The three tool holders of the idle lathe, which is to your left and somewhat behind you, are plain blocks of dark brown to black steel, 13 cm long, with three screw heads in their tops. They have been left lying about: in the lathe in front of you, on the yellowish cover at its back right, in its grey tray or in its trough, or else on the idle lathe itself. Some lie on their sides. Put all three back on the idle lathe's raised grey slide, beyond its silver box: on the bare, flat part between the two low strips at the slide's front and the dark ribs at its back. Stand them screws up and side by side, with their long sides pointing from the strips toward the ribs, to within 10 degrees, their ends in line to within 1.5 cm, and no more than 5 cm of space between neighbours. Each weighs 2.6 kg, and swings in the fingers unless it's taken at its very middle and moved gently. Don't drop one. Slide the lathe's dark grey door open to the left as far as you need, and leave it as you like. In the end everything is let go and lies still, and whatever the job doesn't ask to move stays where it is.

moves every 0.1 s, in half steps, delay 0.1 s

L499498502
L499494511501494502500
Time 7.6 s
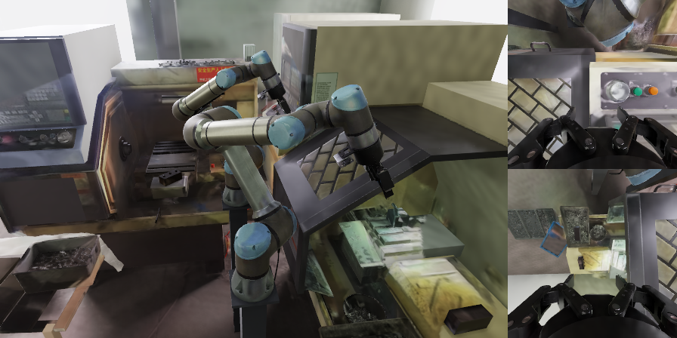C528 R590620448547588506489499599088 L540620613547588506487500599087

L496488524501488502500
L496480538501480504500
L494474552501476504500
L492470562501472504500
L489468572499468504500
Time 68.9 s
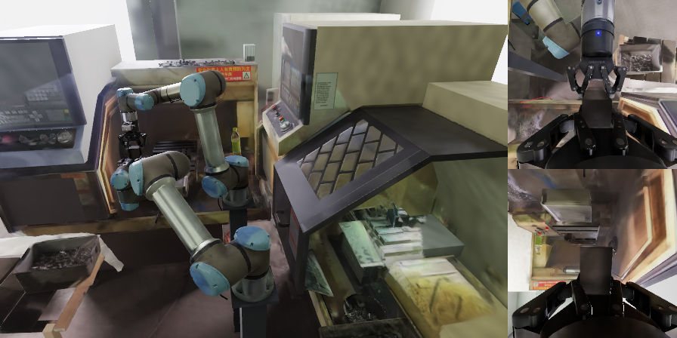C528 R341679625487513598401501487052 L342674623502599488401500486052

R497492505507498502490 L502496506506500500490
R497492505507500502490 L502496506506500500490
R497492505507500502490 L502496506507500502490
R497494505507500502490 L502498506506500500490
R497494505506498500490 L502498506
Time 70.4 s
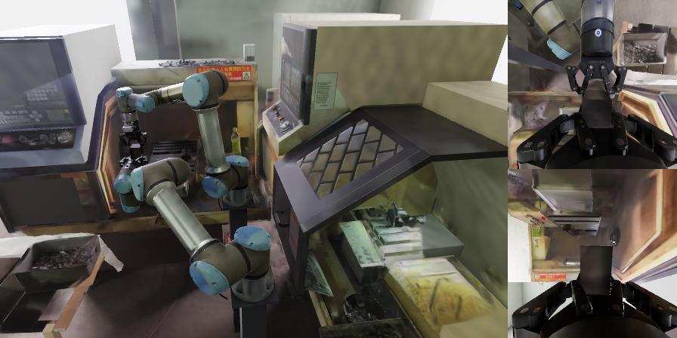C528 R342678629487501599401500487052 L343673627501600499401501486052

R496496499
R496496499
R496496499
R496496499
R496496499
R496496499
R496496499
R496496499 L500498500
R496496499 L499496502
R496496499 L499496502
R496496499 L497496503
R498498499 L497496503
R498498499 L495494504
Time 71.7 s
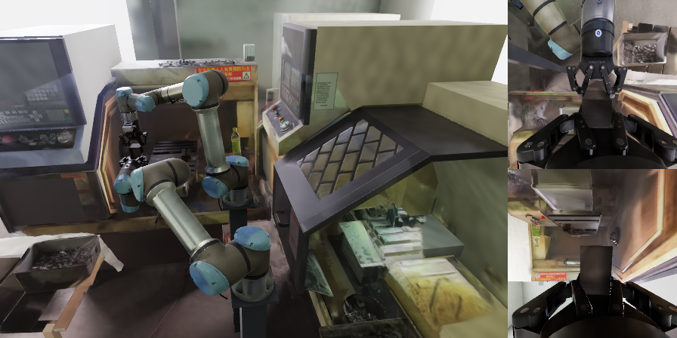C528 R342678629487501599401500487052 L343673627501600499401501486052

R498498499 L495494504
R498498499 L495494504
L495494505
L495494505
L495494505
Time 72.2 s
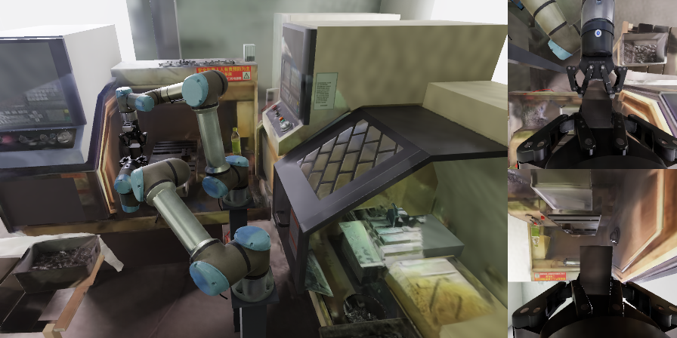C528 R342678629487501599401500487052 L343673627501600499401501486052

L497494505
L497494505
L497494505
L497494505
L497494503
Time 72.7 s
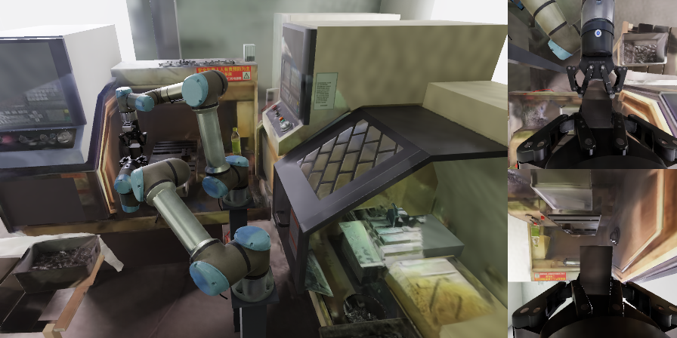C528 R342678629487501599401500487052 L343673627501600499401501486052

R498498499500500500536 L497494503
R498498499500500500536 L497492505
R498498499500500500536 L497492505
R499500498500500500530 L497492503
R500500500500500500518 L496492501
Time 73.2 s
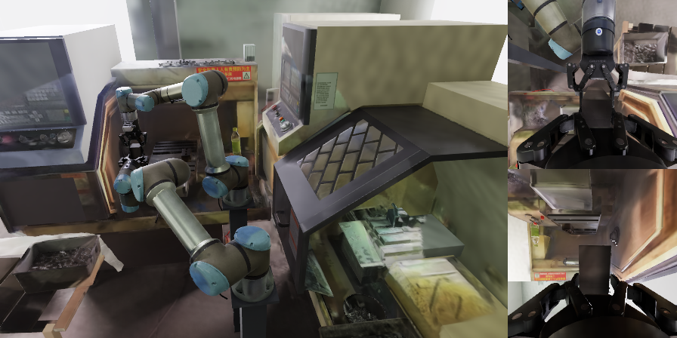C528 R341677629487500599401500487075 L343673627501600499401501486052

R500500500500500500507 L496492501
L496492501
L496492501
L495494505
L495494512
L493494521
L493494527
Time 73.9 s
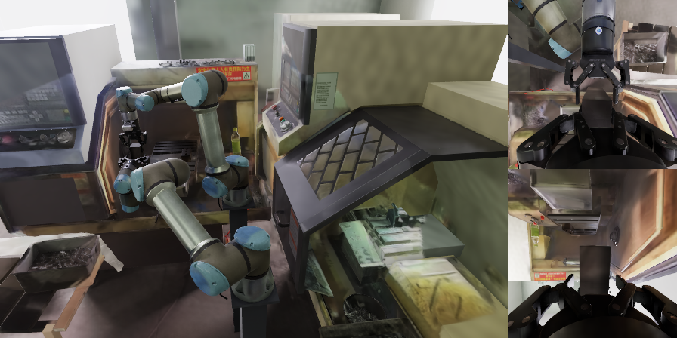C528 R342677629487500599401500487088 L343672628501600499401501486052

L492494531
L493492533
L493492533
L493494533
L495496533
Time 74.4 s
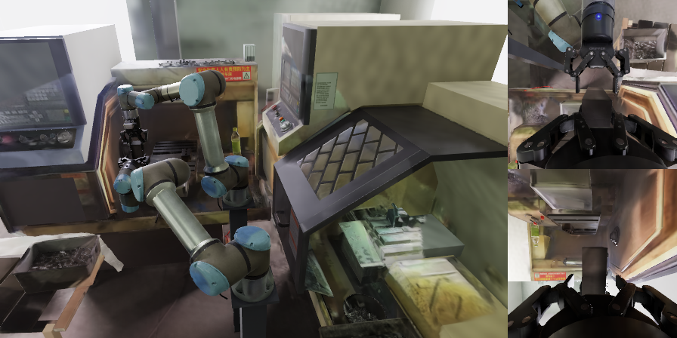C528 R342677629487500599401500487088 L342672635501600499401501486052

L495498535
L499502534
L498504532
L502506531
L504508528
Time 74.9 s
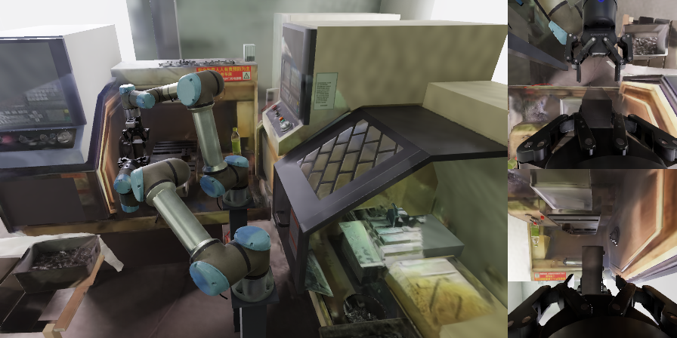C528 R342677629487500599401500487088 L342673642501600499401501486052

L506512528
L508518523
L510520522
L510520520
L512520520
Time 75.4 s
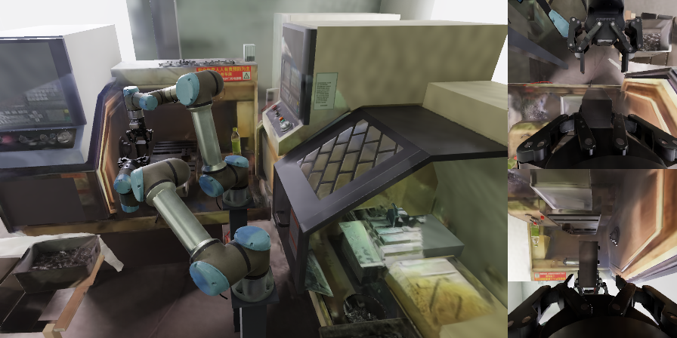C528 R342677629487500599401500487088 L344677647501600499401501486052

L511520518
L513522517
L511520518
L511522518
L511520518
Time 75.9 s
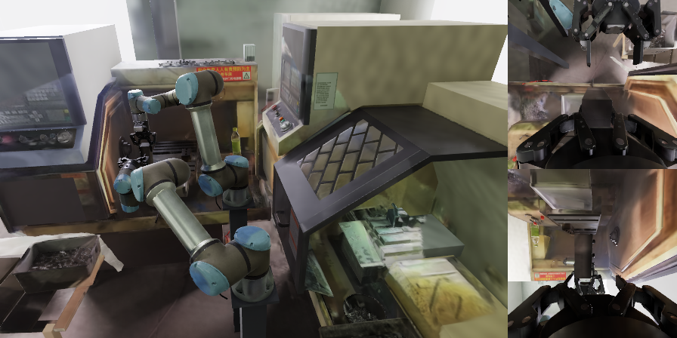C528 R342677629487500599401500487088 L347682651501600499401501486052

L511520518
L511520518
L511522518
L511522518
L513522517
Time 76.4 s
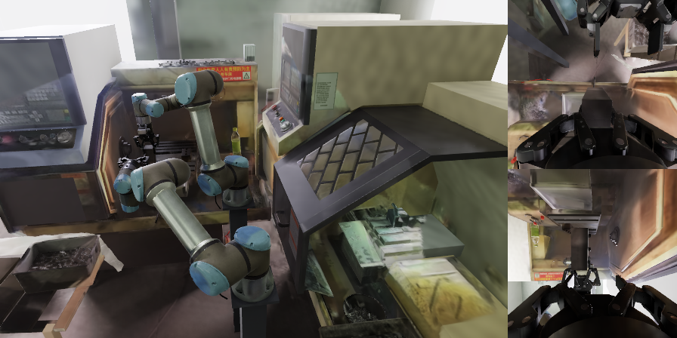C528 R342677629487500599401500487088 L350687654501600499401501486052

L511520518
L513522517
L512520520
L513522517
L511520518
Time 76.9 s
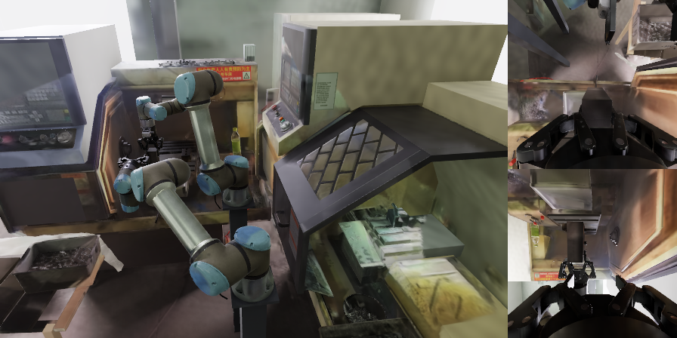C528 R342677629487500599401500487088 L353693658501600499401501486052

L511522518
L512520520
L511522518
L511522518
L511522518
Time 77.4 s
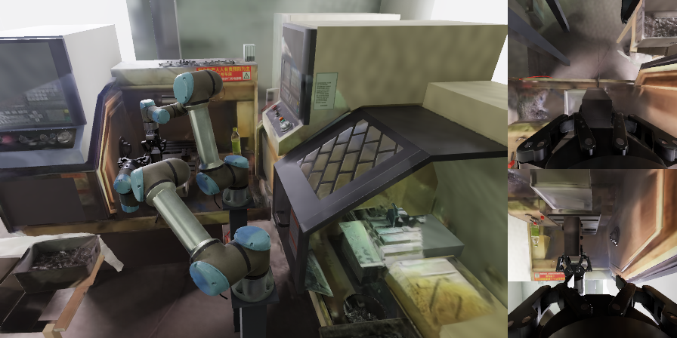C528 R342677629487500599401500487088 L357698662501600499401501486052

L513520517
L513520517
L511522518
L512522520
L511522518
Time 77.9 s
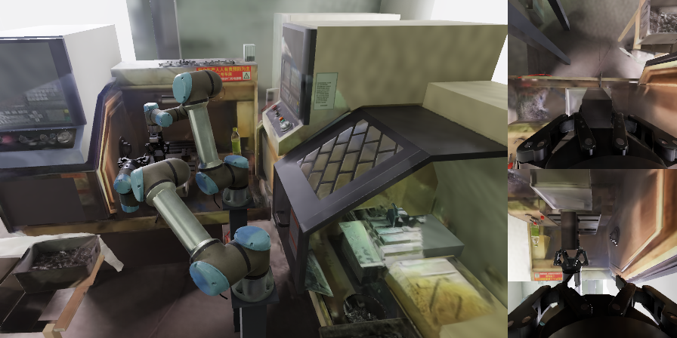C528 R342677629487500599401500487088 L360703665501600499401501486052

L513520517
L511522518
L511522518
L511524518
L511522516
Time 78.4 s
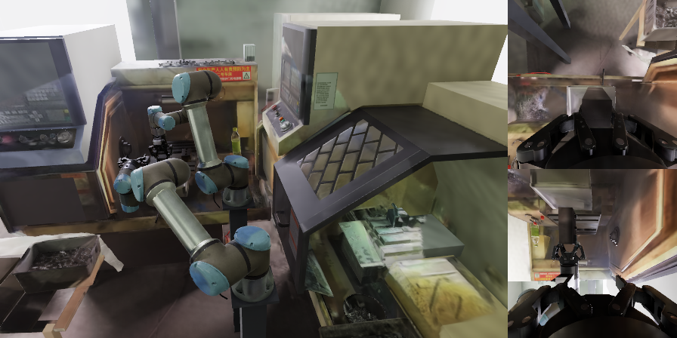C528 R342677629487500599401500487088 L363709669501600499401501486052

L508522514
L505514511
L504516507
L502514508
L502518508
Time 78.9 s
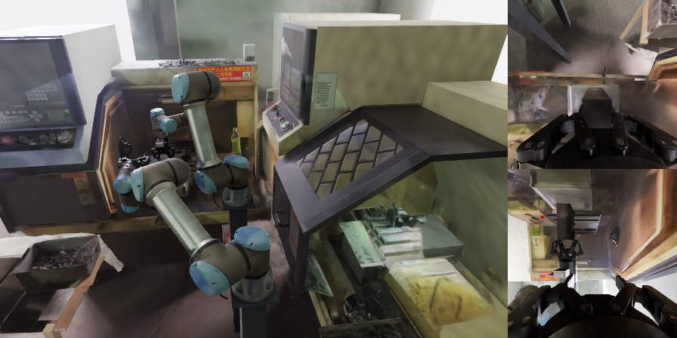C528 R342677629487500599401500487088 L365713671501600499401501486052

L502510506
L501510504
L499510504
L500512506
L501510504
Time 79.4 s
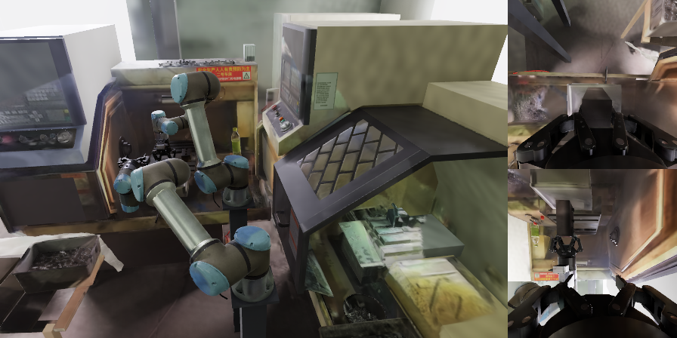C528 R342677629487500599401500487088 L365716672501600499401501486052

L501508504
L499508502
L499508502
L499508502
L499506502
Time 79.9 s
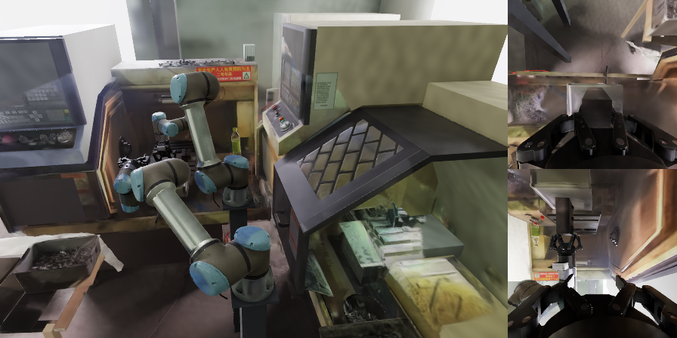C528 R341677629487500599401500487088 L366719672501600499401501486052

L497506503
L499504502
L499504502
L499504502
L499504502
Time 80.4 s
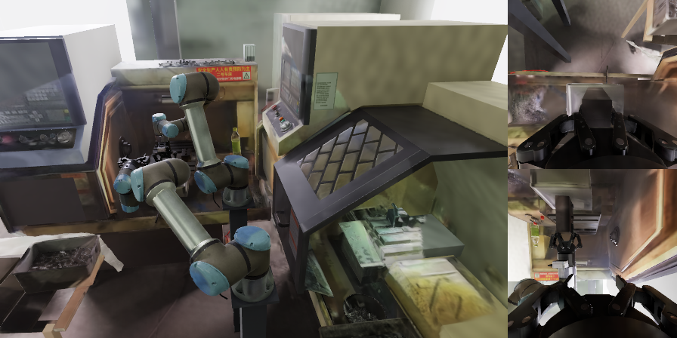C528 R341677629487500599401500487088 L366720672501600499401501486052

L499504502
L499502502
L497504503
L497504503
L499504502
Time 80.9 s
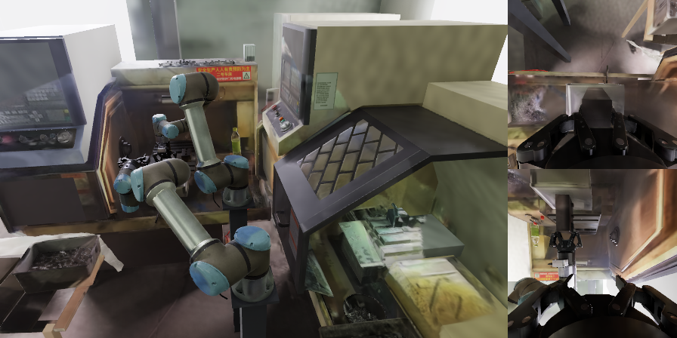C528 R341677629487500599401500487088 L366722672501600499401501486052

L498504501
hold
hold
hold
hold
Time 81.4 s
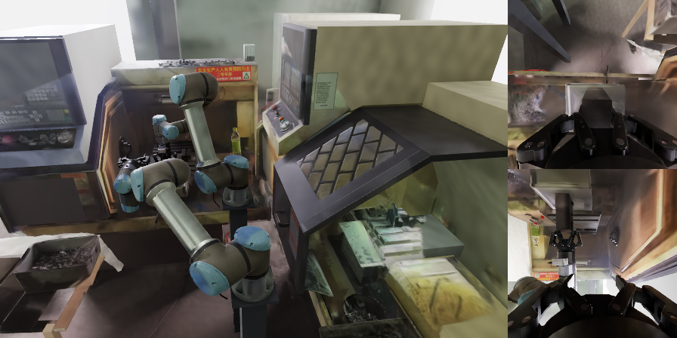C528 R341677629487500599401500487088 L366722672501600499401501486052

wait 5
L497502503
L497504503
L499504502
L498502501
L498504501
L497504503
L497506503
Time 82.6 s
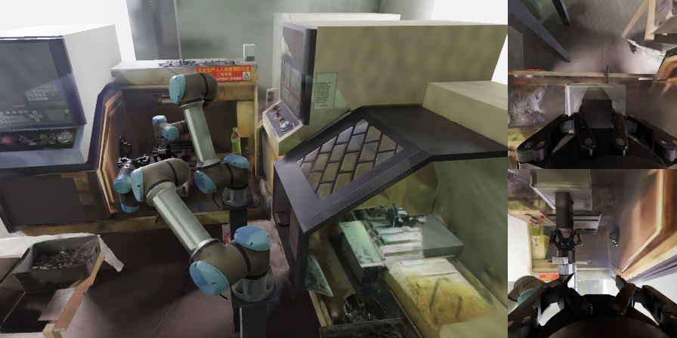C528 R341677629487500599401500487088 L366724672501600499401501486052

L499504502
L498504501
L498506501
L500508500
L500510500
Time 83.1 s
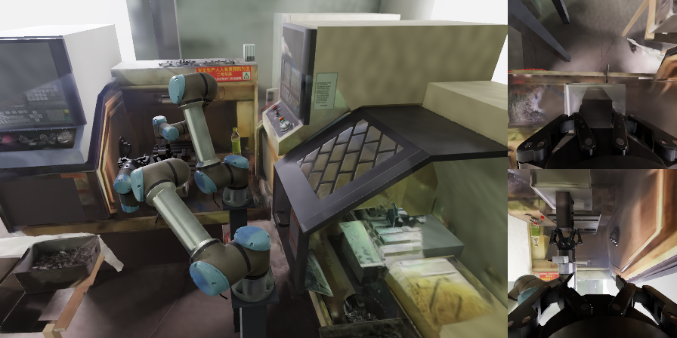C528 R341677629487500599401500487088 L365724672500600499401500486052

L501510498
L501512498
L500500500
L500500500
L503500497
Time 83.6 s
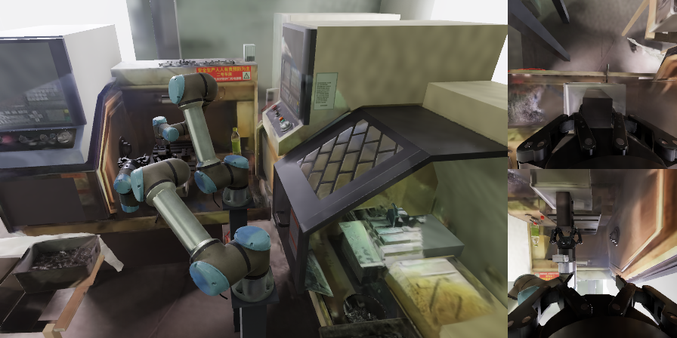C528 R341677629487500599401500487088 L365725672500600499401500486052

hold
hold
L500500500500500500535
L500498500500500500535
L500498500500500500535
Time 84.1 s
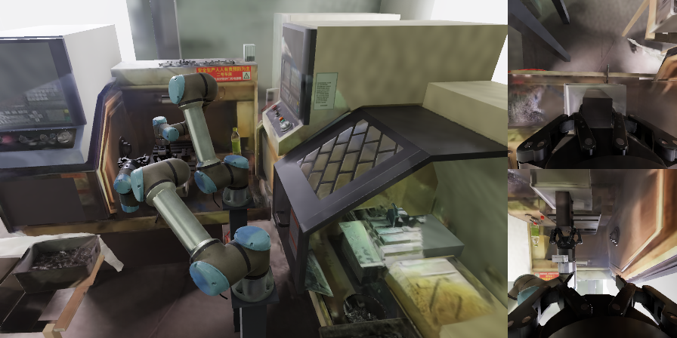C528 R341677629487500599401500487088 L366725672500600499401500486056

L499500498500500500528
L500502500500500500517
L500500500500500500505
L499494498
L499486498
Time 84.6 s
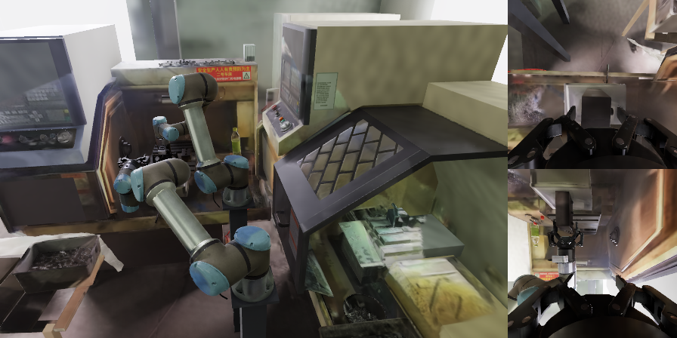C528 R341677629487500599401500487088 L366725672500600499401500486087

L500470500
L498460501
L499450502
L499446502
L498460501500484500500
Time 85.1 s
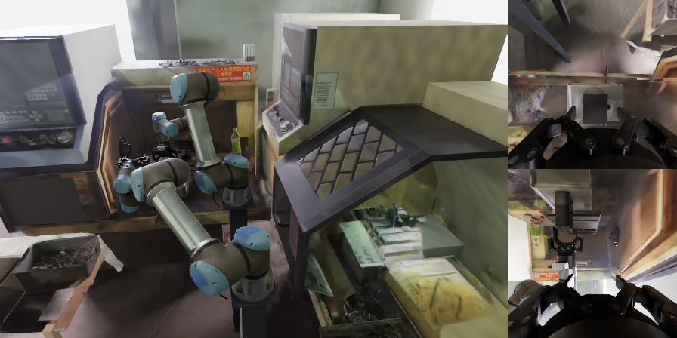C528 R341677629487500599401500487088 L366717672501600499401501486087

L498478501500468500500
L498492501500454500500
L498492501500454500500
L498492501500454500500
L498492501500456500500
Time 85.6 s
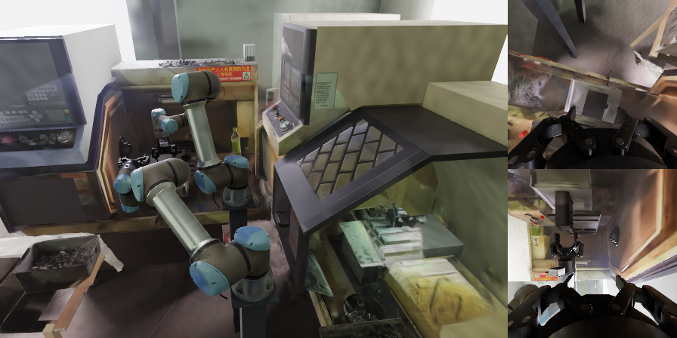C528 R341677629487500599401500487088 L366713672501600499408501460087

L498490501500456500500
L496490499500454500500
L496490499500454500500
L498492501501454502500
L498492501501456502500
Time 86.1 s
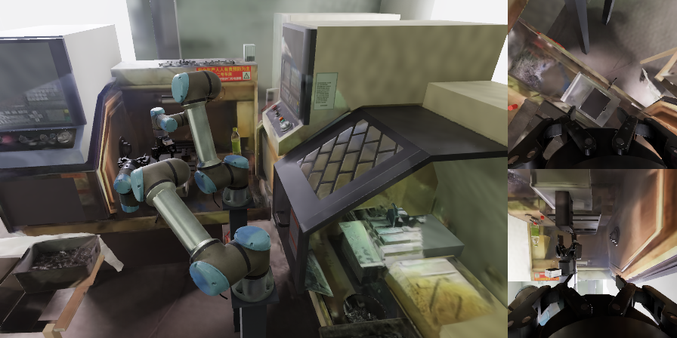C528 R341677629487500599401500487088 L365711672501600499428500431087

L498492501501456502500
L498492499500456500500
L498492501500454500500
L496492501500454500500
L496492501500454500500
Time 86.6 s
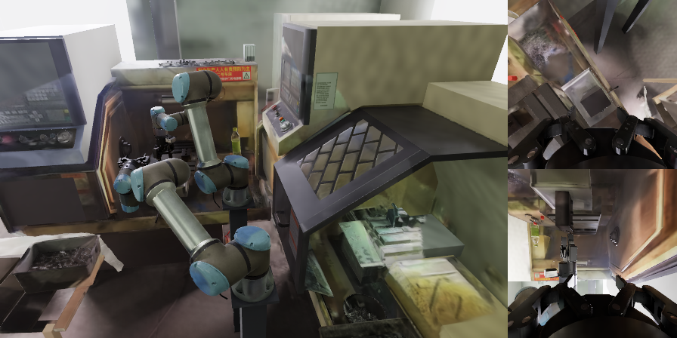C528 R341677629487500599401500487088 L365710672501600499456500410087

L496490501502456499500
L498490499502454499500
L498490501500454500500
L498492501500454500500
L498492501501456502500
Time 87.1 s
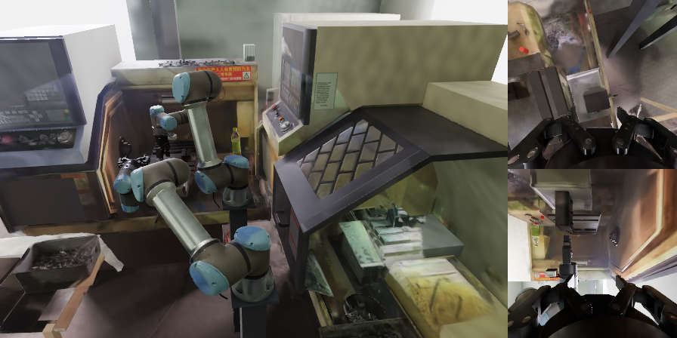C528 R341677629487500599401500487088 L365708672502600500491500400087

L498492499501456502500
L498494499500472500500
L498498501500488500500
hold
hold
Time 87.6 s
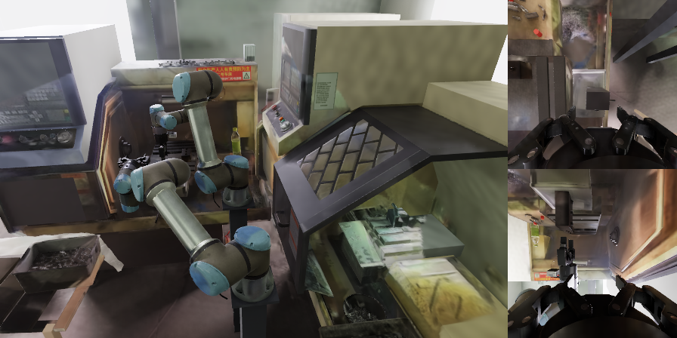C528 R341677629487500599401500487088 L364707672501600501513501401087

hold
hold
L501512496
L502522493498502501500
L504532491
L502532493500504500500
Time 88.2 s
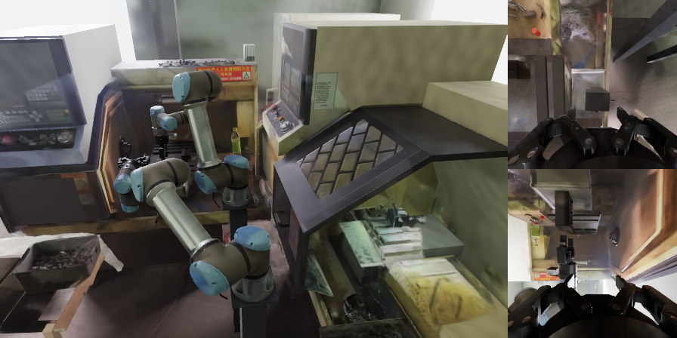C528 R341677629487500599401500487088 L364710671501600500513500401087

L503534495
L501532496
L501532496
L501532496500502500500
L501522498
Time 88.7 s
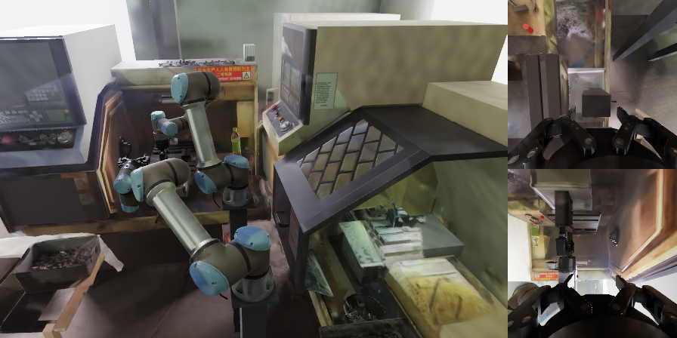C528 R341677629487500599401500487088 L365717670501600501511500401087

L501520498
L500520500
L500522500
L500520500
L499518498
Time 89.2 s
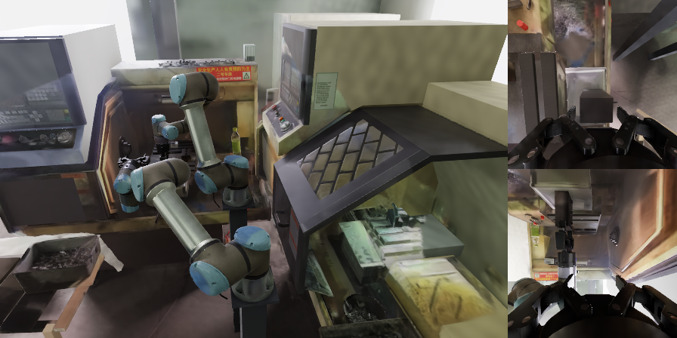C528 R341677629487500599401500487088 L365721670501600501511501401087

L499520498
L500516500
L500514500
L500514500
L500512500
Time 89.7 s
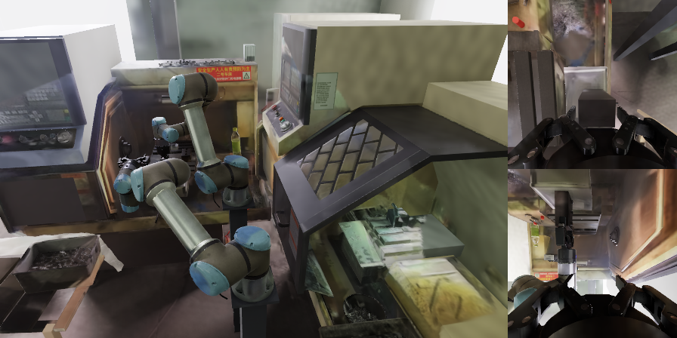C528 R341677629487500599401500487088 L365725670501600501511501401087

L500508500
hold
L502502499500500500460
L502500499500500500460
L500500500500500500460
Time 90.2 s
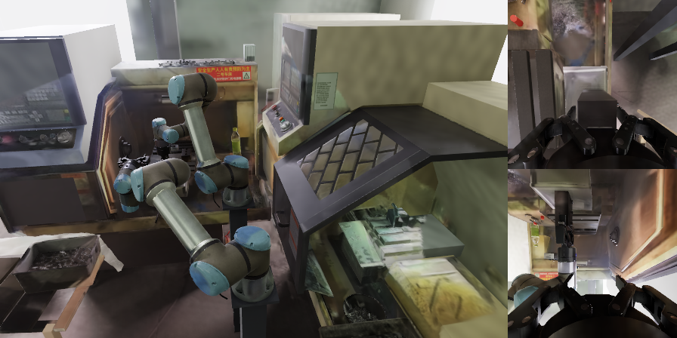C528 R341677629487500599401500487088 L365726670501600501511500401078

L498498501500500500460
L499498498498500501460
L499498498498500501460
L499498498500500500460
hold
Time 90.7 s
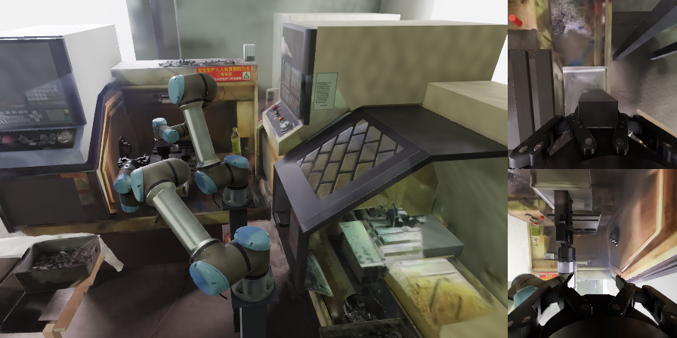C528 R341677629487500599401500487088 L365726670500600500511500401065

L501496502
L499494502
L499490502
L499486502
L497482503
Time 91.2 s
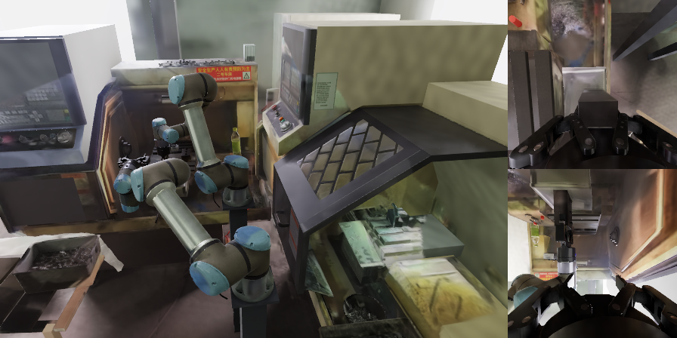C528 R341677629487500599401500487088 L365726669501600500511500401065

L497480503
L497478505
L497476505
L495482505
L497488503
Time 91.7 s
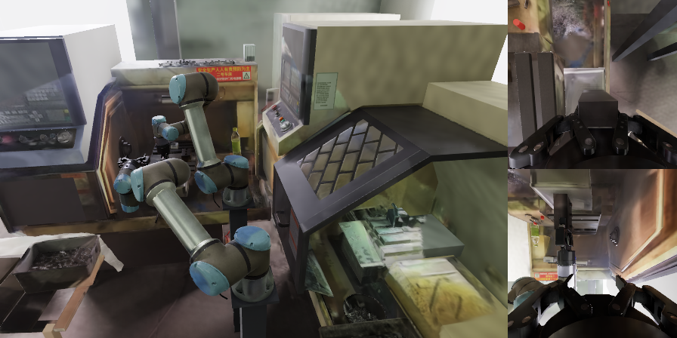C528 R341677629487500599401500487088 L365722669501600500511500401065

L497494503
L497494503
L497496503
L497496503
L497496503
L497496503
L496492507
L495490512
L495486520
L495482526
